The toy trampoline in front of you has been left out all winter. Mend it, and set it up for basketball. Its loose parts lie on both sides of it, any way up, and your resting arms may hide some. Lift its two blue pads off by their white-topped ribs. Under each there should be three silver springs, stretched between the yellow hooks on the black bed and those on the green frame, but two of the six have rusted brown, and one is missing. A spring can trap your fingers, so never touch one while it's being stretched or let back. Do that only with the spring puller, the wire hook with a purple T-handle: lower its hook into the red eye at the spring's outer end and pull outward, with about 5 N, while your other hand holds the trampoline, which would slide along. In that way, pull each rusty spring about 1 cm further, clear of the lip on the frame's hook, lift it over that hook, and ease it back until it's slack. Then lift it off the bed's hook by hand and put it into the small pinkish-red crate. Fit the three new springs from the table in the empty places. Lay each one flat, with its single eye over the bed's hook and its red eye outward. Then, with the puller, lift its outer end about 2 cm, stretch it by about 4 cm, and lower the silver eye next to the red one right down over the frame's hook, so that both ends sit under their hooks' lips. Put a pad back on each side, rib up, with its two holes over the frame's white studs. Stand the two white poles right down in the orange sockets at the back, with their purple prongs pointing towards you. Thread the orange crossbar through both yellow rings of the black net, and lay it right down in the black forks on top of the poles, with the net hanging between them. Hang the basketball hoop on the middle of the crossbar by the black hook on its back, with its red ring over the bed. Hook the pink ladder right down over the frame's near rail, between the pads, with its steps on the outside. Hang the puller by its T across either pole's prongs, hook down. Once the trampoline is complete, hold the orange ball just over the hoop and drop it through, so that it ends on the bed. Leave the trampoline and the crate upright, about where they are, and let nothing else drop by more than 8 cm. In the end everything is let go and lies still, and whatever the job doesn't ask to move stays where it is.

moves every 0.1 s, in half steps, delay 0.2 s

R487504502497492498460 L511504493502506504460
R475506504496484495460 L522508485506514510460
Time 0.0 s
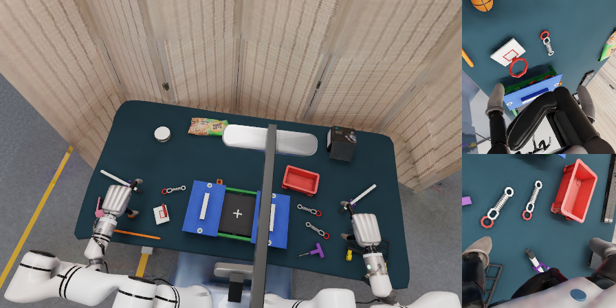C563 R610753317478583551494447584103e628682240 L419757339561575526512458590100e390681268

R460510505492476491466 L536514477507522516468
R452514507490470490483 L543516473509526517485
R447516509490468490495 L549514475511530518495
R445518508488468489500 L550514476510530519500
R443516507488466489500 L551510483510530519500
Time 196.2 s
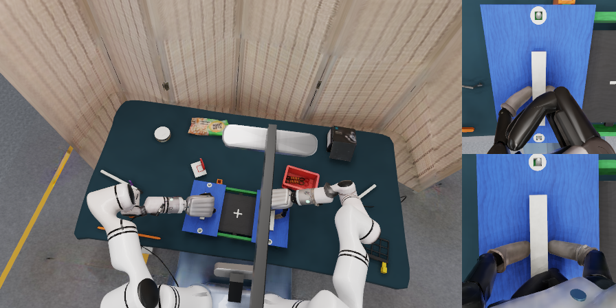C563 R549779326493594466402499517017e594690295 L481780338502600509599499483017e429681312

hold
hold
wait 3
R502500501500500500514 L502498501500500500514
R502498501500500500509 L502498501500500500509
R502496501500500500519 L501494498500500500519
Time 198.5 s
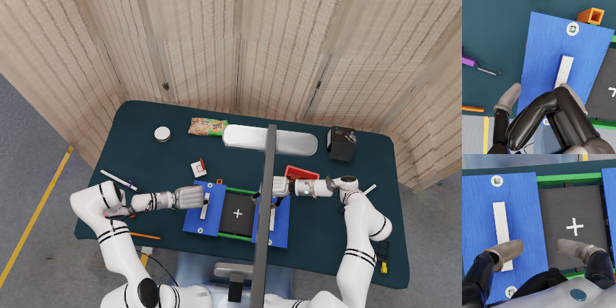C563 R536756334469589468408480533036e597678295 L468770342505600500599495509056e422672309

R478450538500522516500 L446508522490476497500
R483444543500524516500 L441508524489474499500
R487450539501520514500 L448508519493478501500
R494450538501522514500 L445510520492476498500
R500446544499528513500 L437512522490472497500
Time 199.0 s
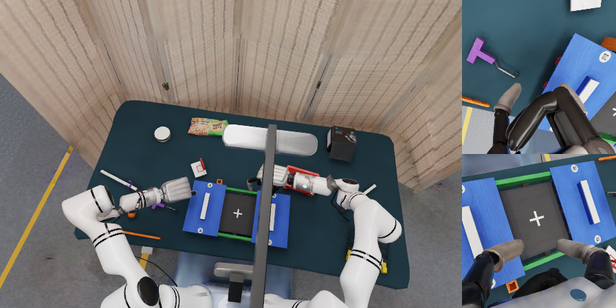C563 R530744343452584475419469549036e601673292 L455771348509599493595493530056e418674306

R502450540499524511500 L446512518492478498500
R511452541501524510500 L448514514491478500500
R518450545501528510500 L439516518489472499500
R518456538500524509500 L445514515491476500500
R522458538501524507500 L445514515492478498500
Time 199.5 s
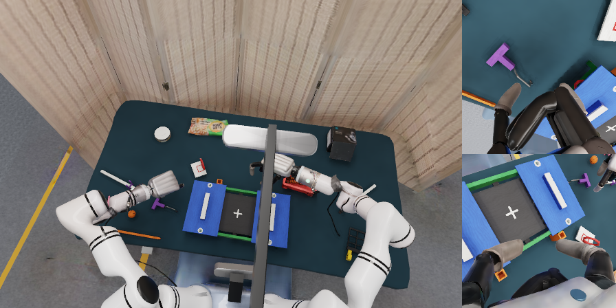C563 R532733352441580486433462564036e604668288 L443774353514598488586494550056e414676304

R531456543501528507500 L440514517489474496500
R529460537500526504500 L445514515491478500500
R535466536500526504500 L446512513491478500500
R542464540500528504500 L440514512490474497500
R540468534500524504500 L445512512492478498500
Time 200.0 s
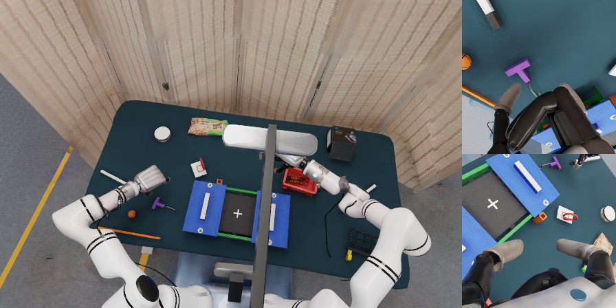C563 R539724361436577499450459577036e609663283 L430776357520597484574496567056e411679302

R542470531500524504500 L448512510491478500500
R551472536501530503500 L442512513489474499500
R547474531501526503500 L446510511492478498500
R547478527500524504500 L446510511492478498500
R557482530499528502500 L444510510488474498500
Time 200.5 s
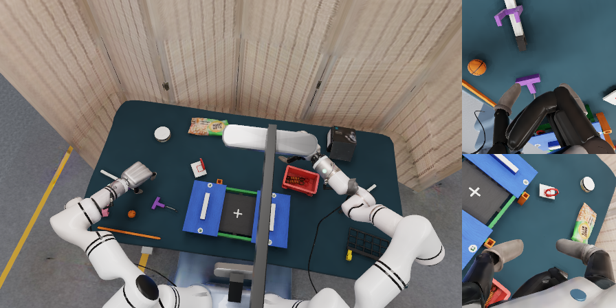C563 R551718370436576515470458586036e612659278 L416778361527595482558499581056e410681300

R551484527499526502500 L448508510491478500500
R551484524501526503500 L450508511491478500500
R560488525500528500500 L448510510490476497500
R554488522501526503500 L452508507491480500500
R555492517501526503500 L464510503493486501500
